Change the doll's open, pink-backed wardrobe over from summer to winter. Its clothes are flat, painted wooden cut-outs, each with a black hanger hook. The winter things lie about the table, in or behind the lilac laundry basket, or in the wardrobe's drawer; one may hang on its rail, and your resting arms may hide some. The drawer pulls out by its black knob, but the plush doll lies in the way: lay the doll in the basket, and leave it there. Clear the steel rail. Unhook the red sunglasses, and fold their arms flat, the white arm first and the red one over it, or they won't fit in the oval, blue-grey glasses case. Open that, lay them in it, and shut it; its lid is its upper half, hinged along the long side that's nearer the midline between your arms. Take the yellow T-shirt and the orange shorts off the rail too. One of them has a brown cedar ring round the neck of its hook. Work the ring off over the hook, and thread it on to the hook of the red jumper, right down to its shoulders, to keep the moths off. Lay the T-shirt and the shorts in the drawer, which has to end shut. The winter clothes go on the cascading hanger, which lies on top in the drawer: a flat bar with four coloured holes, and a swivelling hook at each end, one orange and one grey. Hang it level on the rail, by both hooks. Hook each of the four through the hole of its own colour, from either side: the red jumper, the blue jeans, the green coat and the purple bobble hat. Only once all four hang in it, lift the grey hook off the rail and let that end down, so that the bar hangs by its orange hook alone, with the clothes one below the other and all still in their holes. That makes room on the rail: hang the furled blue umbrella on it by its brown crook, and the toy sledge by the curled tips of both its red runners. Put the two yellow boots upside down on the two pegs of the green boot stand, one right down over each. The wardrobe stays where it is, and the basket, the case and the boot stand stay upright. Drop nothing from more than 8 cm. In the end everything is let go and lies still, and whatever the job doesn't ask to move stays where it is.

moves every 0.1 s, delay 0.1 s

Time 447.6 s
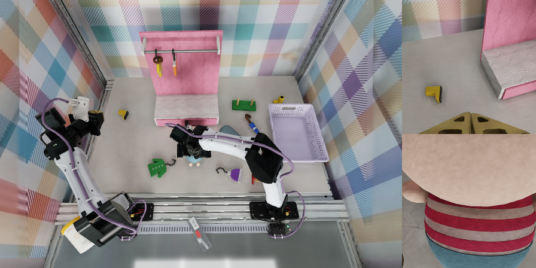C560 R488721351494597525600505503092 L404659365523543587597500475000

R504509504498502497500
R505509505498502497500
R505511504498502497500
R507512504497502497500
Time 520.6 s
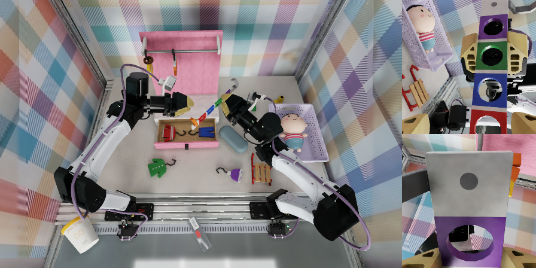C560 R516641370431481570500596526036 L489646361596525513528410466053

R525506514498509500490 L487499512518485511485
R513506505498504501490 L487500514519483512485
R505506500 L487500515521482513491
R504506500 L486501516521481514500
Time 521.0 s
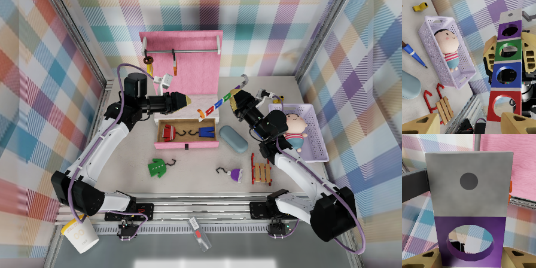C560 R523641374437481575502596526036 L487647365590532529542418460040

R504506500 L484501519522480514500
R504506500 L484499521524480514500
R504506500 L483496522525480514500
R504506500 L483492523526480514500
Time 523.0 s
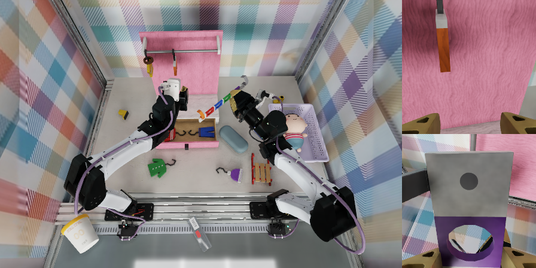C560 R523643375437482576502597525036 L475657395513510599599500487039

R503501499 L490479513509492500500
R503500500 L490479513508493499500
R503499500 L489477513508493499500
R502499500 L489478513508493499500
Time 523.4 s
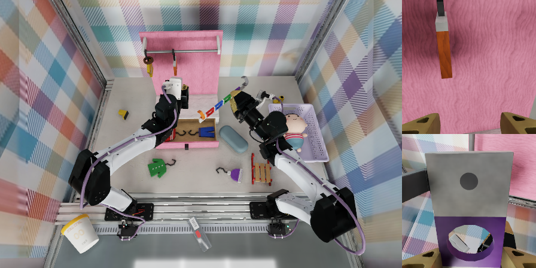C560 R523643374437482576502597524036 L475657398510508599599502490039

L489480513507493499500
L490481510507494499500
L490481507506494499500
L490481504506495498500
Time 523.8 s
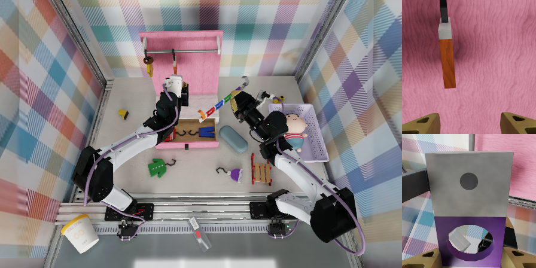C560 R524643374438482576501597524036 L474657400508507599600502492039

L491481504506495498500
L491482504506496498500
L491482504506496498500
L491482504506496498500
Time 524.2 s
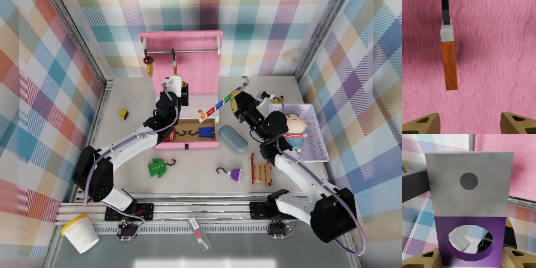C560 R524643374438482576501597524036 L474656400508506600600502492039

L491483504505496499500
L491483504505496499500
L491483504505496499500
L491483504505496499500
L491484504505496499500
L492484504505496499500
L493485503505496498500
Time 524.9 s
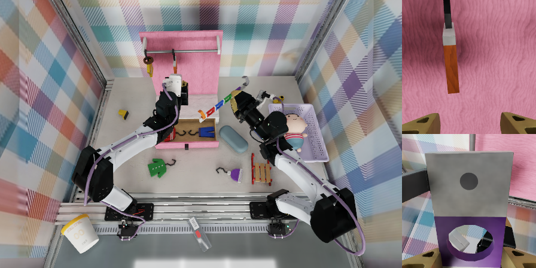C560 R524643374438482576501597525036 L474655400507505600600502493039

L494487502504497498500
L494488502504497499500
L495489502504497499500
L495489502504497499500
L495489502504497499500
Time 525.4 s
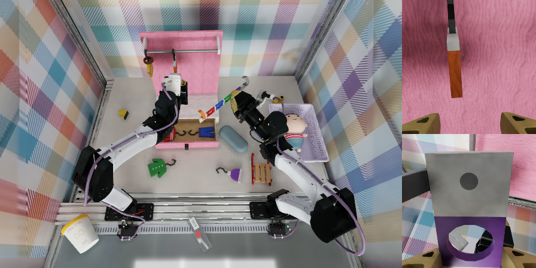C560 R524643374438482576501597525036 L473655400506504600600502494039

L495490502503497499500
L495490502503498499500
L495490502503498499500
L496490502503498499500
L496490502503498499500
L495491502503498499500
L496490502503498499500
L496491502503498499500
L495490502503498499500
L496491502503498499500
L496490502503498499500
L496491502503498499500
L496491502503498499500
L495490502503498499500
L496490502503498499500
L496490502503498499500
L495490502503498499500
L496490502503498499500
L496490502503498499500
L495490502503498499500
L495490502503498499500
L495490513503497499500
L495490521503496499500
L495490525502495499500
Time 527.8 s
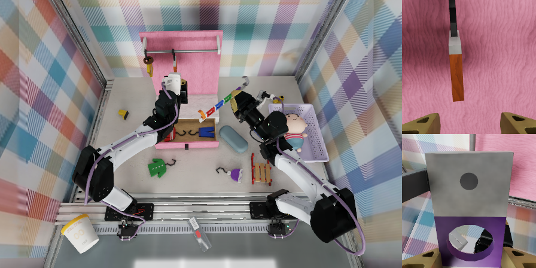C560 R524643374438481576501597525036 L473654402505504600600502495039

L495493521502496499500
L495493517502497499500
L495494511
L496494511
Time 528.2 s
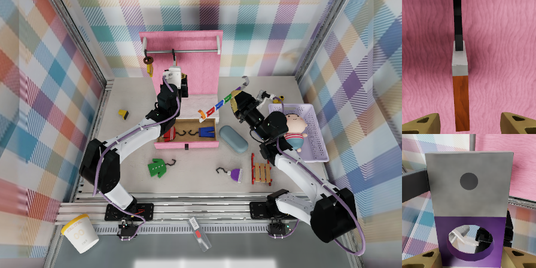C560 R524643374438481576501597525036 L472653409501503600600502499039

L497494510502498499500
L497494511
L497496511
L497495512501498499500
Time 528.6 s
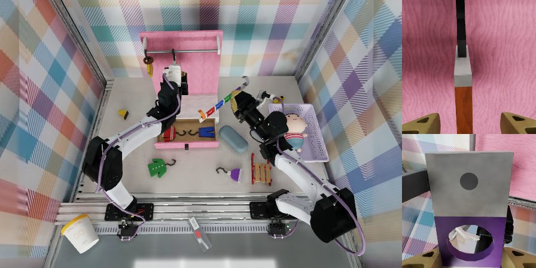C560 R524643374438481576501597525036 L472653411500503600600501500039

L497494512502498499500
L498494509
L497496506
L497496504
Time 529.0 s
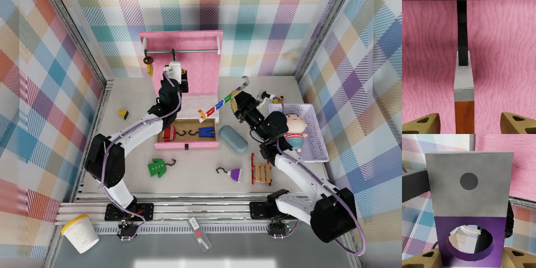C560 R524643374438481576501597525036 L472653414499502600600501501039

L497495503
L497495503
L497495503
L497495503
L497495503
L498495503
L499497502
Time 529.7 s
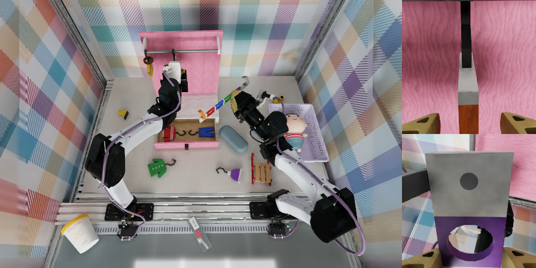C560 R524643374438481576501597525036 L471653414499502600600501501039

L500498501
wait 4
L500498500
L500498500
hold
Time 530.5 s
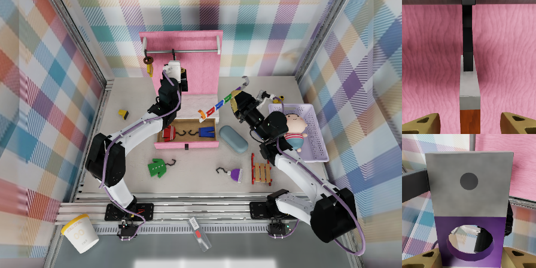C560 R524643374438481576501597525036 L471652415499502600600501501039

L500499500500500500461
L500499500500500500461
L500499500500500500484
L500500500500500500492
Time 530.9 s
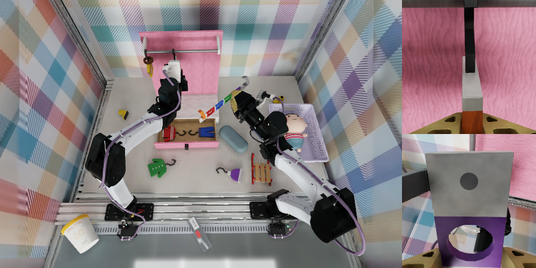C560 R524643374438481576501597525036 L471652415499501600600501501009

L500500500500500500492
L500500500500500500492
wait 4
L500494503501499499492
L501488507503499498492
L501483510504499498492
L500483510504499498492
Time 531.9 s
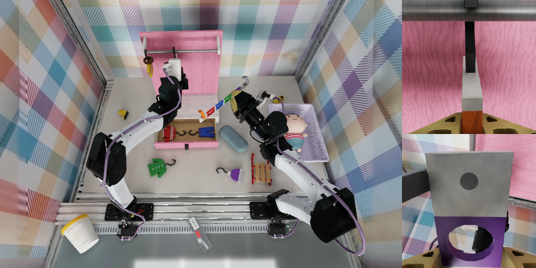C560 R524643374438481576501597525036 L472650416498500600600499502009

L499489506503499499492
L500494503
hold
hold
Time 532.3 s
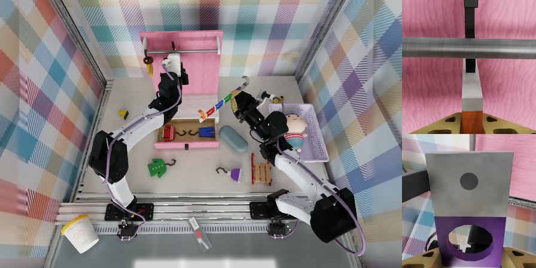C560 R524643374438481576501597525036 L472646418497497600600498503009

L500500503
L500499506
L500499508500499500492
L500499508
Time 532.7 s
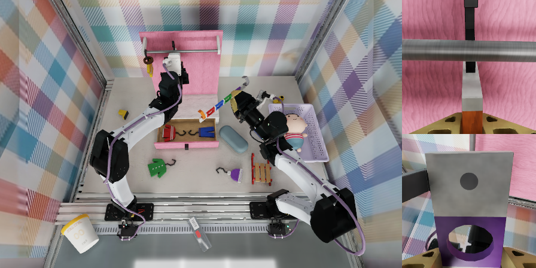C560 R524643374438481576501597525036 L472646419497496600600498503009

L500500508500499500492
L500502508
L500504509
L500504509500499500492
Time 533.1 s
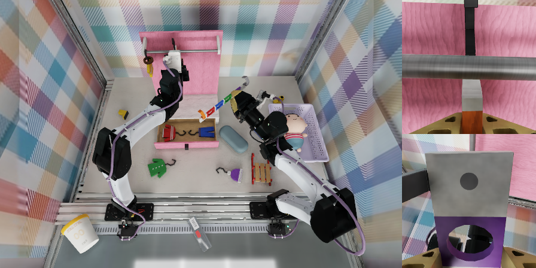C560 R524643374438481576501597525036 L472645423496495600600497504009

L500503506
L500502503
hold
hold
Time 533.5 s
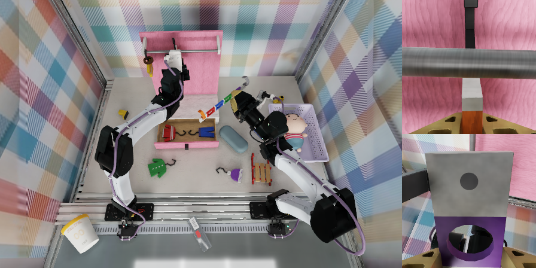C560 R524643374438481576501597525036 L472647424495496600600497504009

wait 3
L500509497498500501492
L499518495496500502492
L498526494494500503492
L498532493493500504492
L498531492493500504492
L498522492495500503492
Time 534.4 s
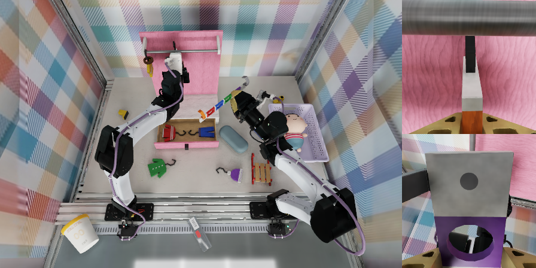C560 R524643374438481576501597525036 L472653424495500600600500505009

L498517492495500502492
L498515492496501502492
L497516491496501502492
L497518491495501502492
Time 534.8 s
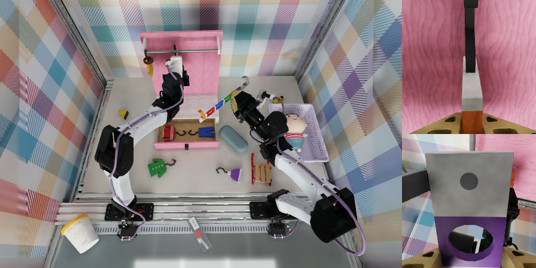C560 R524643374438481576501597525036 L472656423495502600600501505009

L498515490496501502492
L498512490496501502492
L498510491497501501492
L498506491
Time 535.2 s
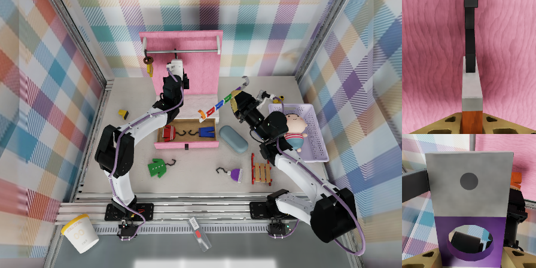C560 R524643374438481576501597525036 L471660423495505600600503505009

L498504491
L498504491
L498503491
L498503491
L498502491
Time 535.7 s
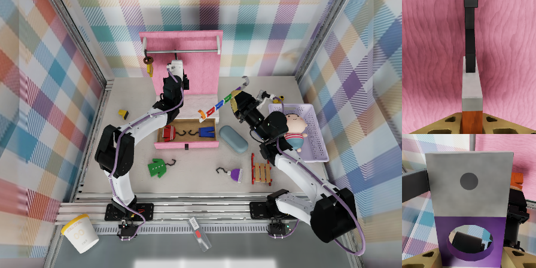C560 R524643374438481576501597525036 L471660423495505600600503504009

L498502491
L498502491
L498502491
L498502492
L499499492
L499494494
L500493495
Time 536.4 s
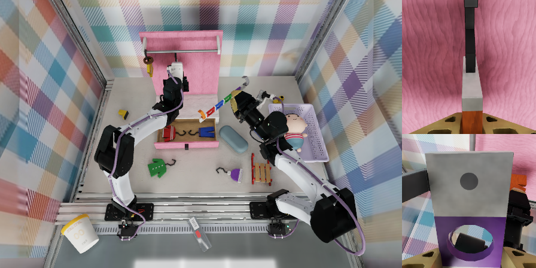C560 R524643374438481576501597525036 L471662422495507600600504504009

L500495495
L500495495
L500495495
L500496495
L500496495
L500495495
L500495495
L500495495
L500495495
L500495495
L500496496
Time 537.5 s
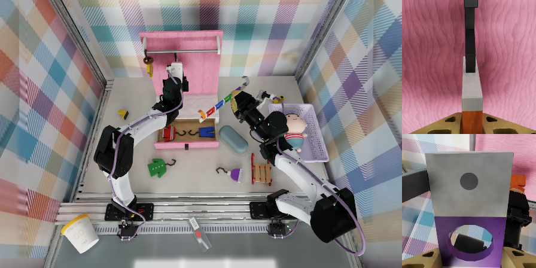C560 R524643374438481576501597525036 L471662422495507600600504504009

L501498497
L501502499
L502504500
L501504500
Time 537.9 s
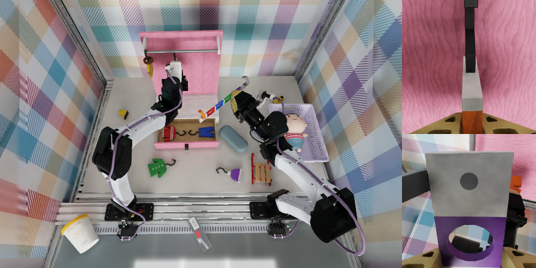C560 R524643374438481576501597525036 L470660421496505600600503504009

L502503486
L503502472498501500492
L502499461498501499492
L504494456
L502495457499499497492
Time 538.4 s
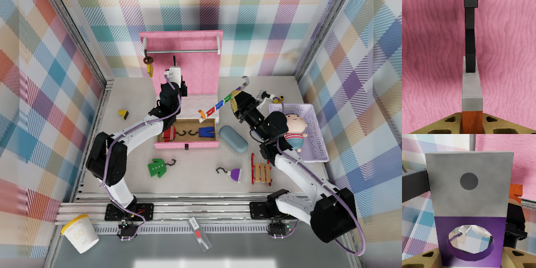C560 R524643374438481576501597525036 L471659410499506600600504500009

L499501458497498497492
L484512470497493497492
L470521479497489496492
L466524489497488497492
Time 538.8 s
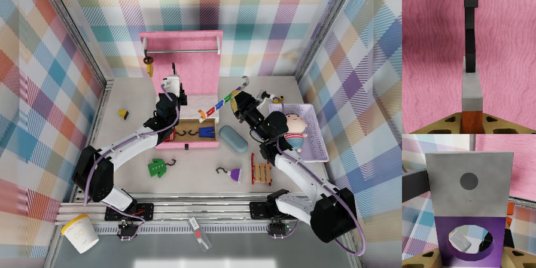C560 R524643374438481576501597525036 L469658398499507600600501501009

R489498509498505500490 L462521494499487496492
R479497517496510501490 L456513496502485494492
R471495526494514502490 L451509495503484493492
R480494523495513501490 L463503496504487494492
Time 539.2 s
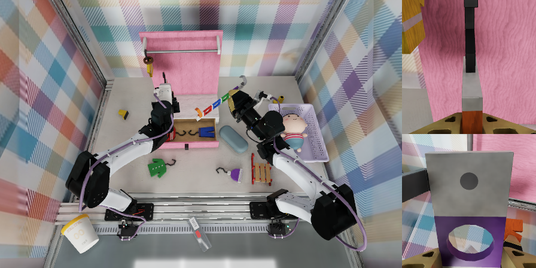C560 R518643377441483579500598522036 L458666395488510599599500512009

R485493526495517501490 L465498492503488495492
R483494528494518501490 L463495488503488497492
R475494532492520501490 L455496484501486498492
R481500524493515499490 L464498488501488498492
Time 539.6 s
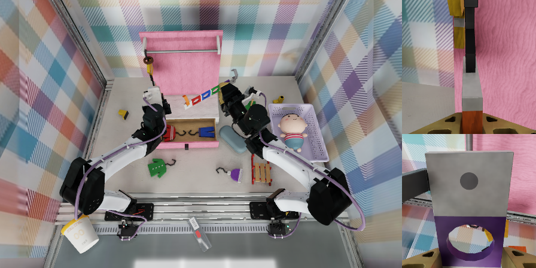C560 R512640383451484585500598519036 L449665393481507598598497519009

R484502524492516499490 L466499486499489500492
R482501526491517500490 L466502484496490502492
R473499530490519501490 L460502480494488503492
R477504521491514500490 L468502485495490503492
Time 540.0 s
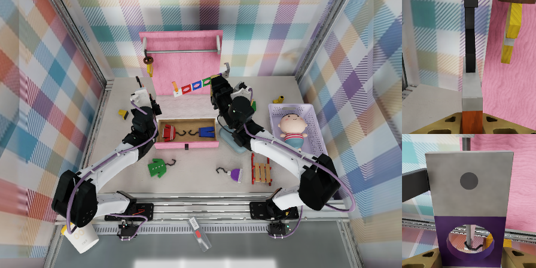C560 R504637391465487593500599513036 L436660387471504596596494529009

R481507521490515500490 L469504484494490504492
R482508523490516499490 L468509484492490505492
R476505525490516500490 L465510482491489506492
R476509519490513499490 L469507484492490505492
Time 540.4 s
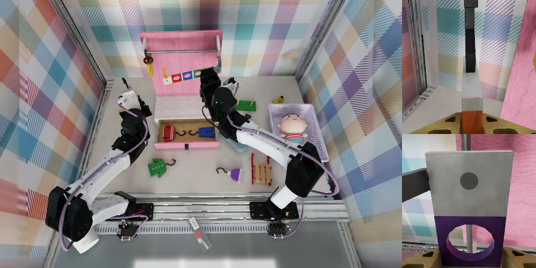C560 R497635397478491597498600509036 L427656381464504593593494536009

R485516519491511498490 L480510491492493505492
R492518519492509497490 L490515498491496505492
R494519519493508497490 L495517501491497505492
R493517518494506497490 L496515502493497505492
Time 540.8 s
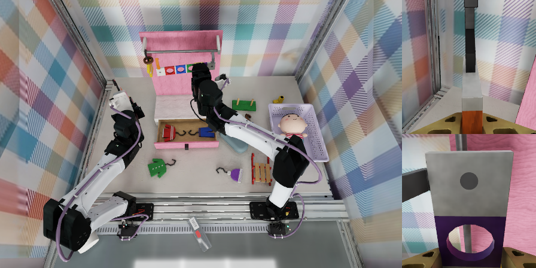C560 R494636402486495599498600504036 L423655378461505592592495540009

R493516515494505497490 L496513502494497504492
R494515514495504497490 L496513502494497504492
R495514513495504497490 L496512502494497503492
R496514514495504497490 L496512502494497503492
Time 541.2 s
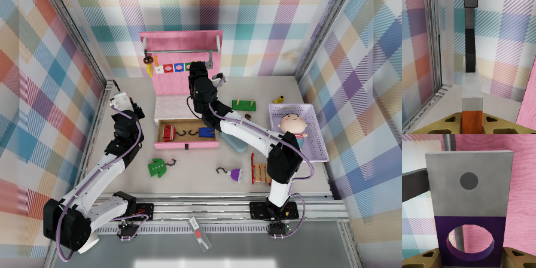C560 R492637405489497599498600503036 L423655378461505592592496540009

R496514515495504497490 L496512502494497503492
R497514513495504497490 L496511502495497503492
R497514510496503497490 L496510502495497503492
R497514507496502496490 L496509502496497503492
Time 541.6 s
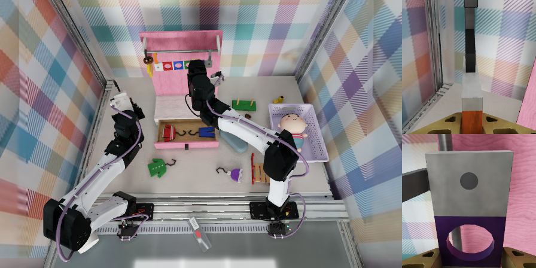C560 R492638407491497600498600503036 L423656378461506592592497540009

R498513507496502497490 L497509502496497503492
R497513506496502497490 L497509502496497503492
R497513506496502497490 L497509502496498503492
R497513506496502497490 L497509502496498503492
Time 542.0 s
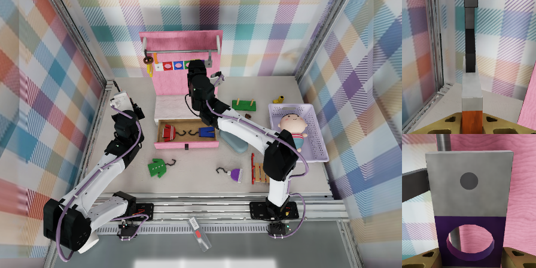C560 R492638407491497600498600502036 L423656378460506591591497540009

R497513506496502497490 L497509502496498503492
R497513506496502496490 L498509503496498503492
R497512505496501497490 L498509502496498502492
R499509503497501497490 L498509502496498502492
R500504502 L498509503496498502492
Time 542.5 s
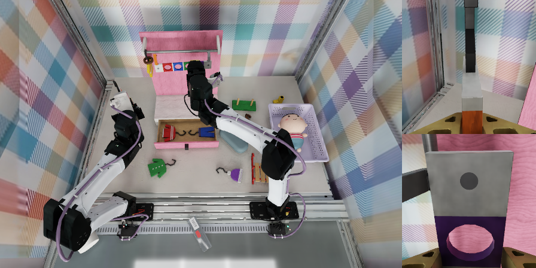C560 R491640408492500600500600500036 L423656378460506591591497540009

R500502502 L498509502496498502492
R500502502 L498509502496498502492
R500502502 L498509503496498502492
R500503502 L498508503496498502492
R500503502 L498508502497498502492
R500503502 L498508503496498502492
R500503502 L498508503497498502492
R499503502 L498508503497498502492
R500502502 L498508503497498502492
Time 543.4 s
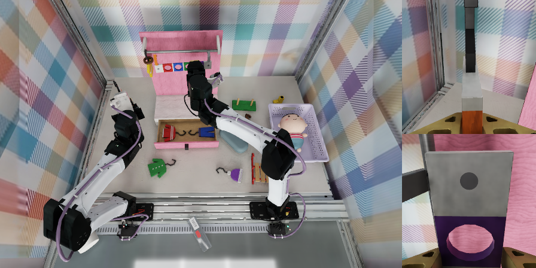C560 R491641409492501600500600499036 L423656378460507591591498540009

R500502501 L498508502497498502492
L498508503497498502492
L498508503497498502492
L498508502497498502492
L498508502497498502492
R500500504 L498508502497498502492
R500500507500501501490 L498508502497498502492
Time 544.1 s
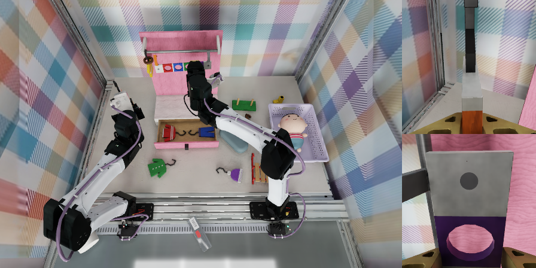C560 R491641409493501600501600499036 L423656378460507591591498540009

R500500509 L498508503497498502492
R501501509501501501490 L499507502497499502492
R500500509 L499504501
R500499508501501501490 L499502501
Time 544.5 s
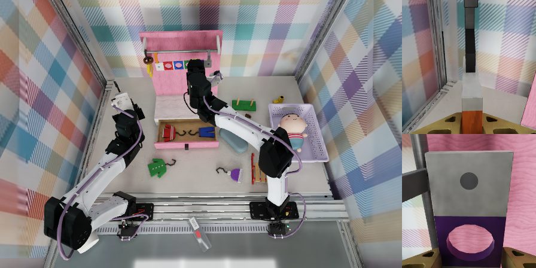C560 R492641412494501600501600499036 L422658378459508591591499541009

R499497508 L499502501
R499498507 L499502500
R499498508501501501490 L500502501
R499499506 L500502501
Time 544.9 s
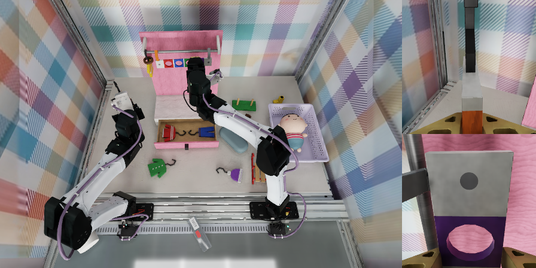C560 R492641414496500600500600500036 L422658378459508591591500542009

R498500507 L500502501
R499501507 L500502501
R499501507501501500490 L500502501
R499502508 L500502501
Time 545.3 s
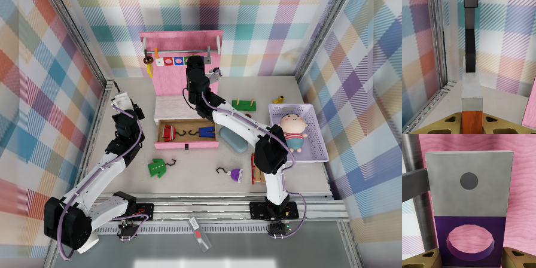C560 R492641416497500600499600500036 L422658378459508591591500542009

R498502508
R499501507
R500502506500501500490
R499504505
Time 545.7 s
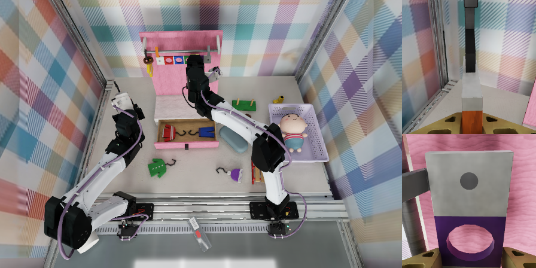C560 R492642419498500600499600500036 L422658379458508591591501542009

R498504504
R499508502
R500508502499500499490
R500508501
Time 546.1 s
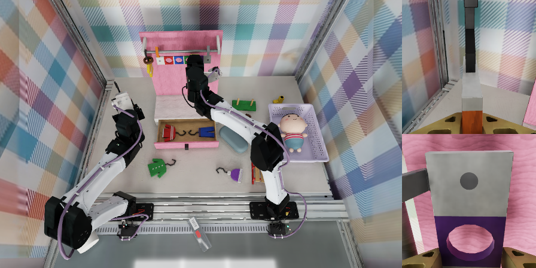C560 R491643420498500600500600500036 L422658379458508591591501542009

R500507501
R500507500
R500507500
R500508500
R500508500
R500508500
R500508500
R500508500
R500507500
R500504500
hold
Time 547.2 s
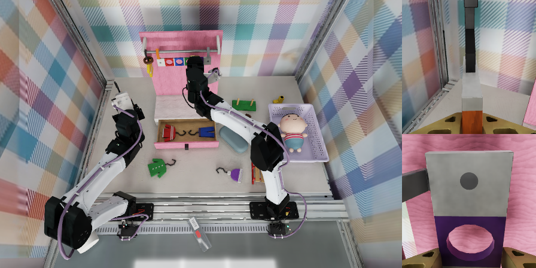C560 R491645420498501600501600499036 L422658379458508591591501542009

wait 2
R499499500500500500514
R499499500500500500510
R499499500500499500508
hold
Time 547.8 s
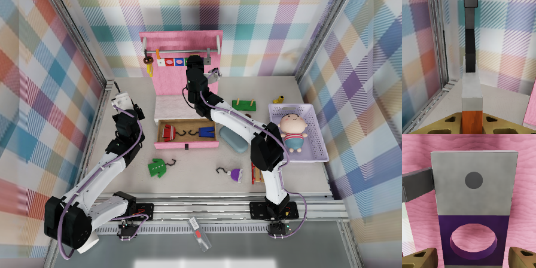C560 R491645420498501600501600499046 L422658379458508591591501542009

R499499496
R499500493
R499500478499496498500
R499495463498494498500
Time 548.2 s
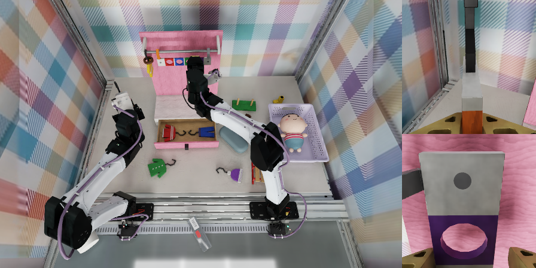C560 R492647420499501600500600499046 L422658379458508591591501542009

R501499459498490491500
R497505460498485484500
R495511470500482479500
R494505478503479478500
